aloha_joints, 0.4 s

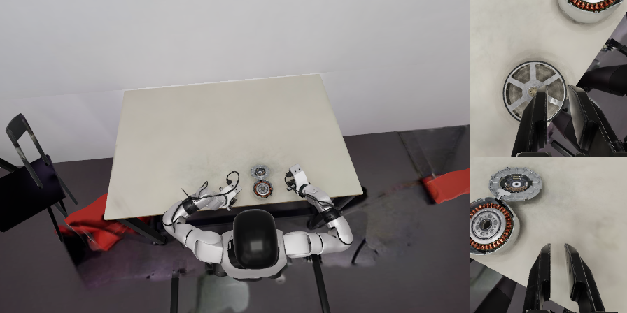R joints -10 -68 6 -18 66 50 7, 302 -202 69, 64 34 -69, 45 -89 -3, 16. L joints -48 56 -41 -30 -98 72 32, 243 61 63, 35 -38 -86, -80 -60 -6, 20. Camera -123 45 1114, 48 0 -88, -5 -100 -2
[-0.838, 0.969, -0.708, -0.527, -1.711, 1.250, 0.555, 0.24, -0.174, -1.183, 0.110, -0.316, 1.154, 0.866, 0.116, 0.19]

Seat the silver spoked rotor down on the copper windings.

[-0.830, 1.071, -0.669, -0.530, -1.843, 1.236, 0.666, 0.28, -0.171, -1.183, 0.104, -0.308, 1.137, 0.862, 0.115, 0.19]
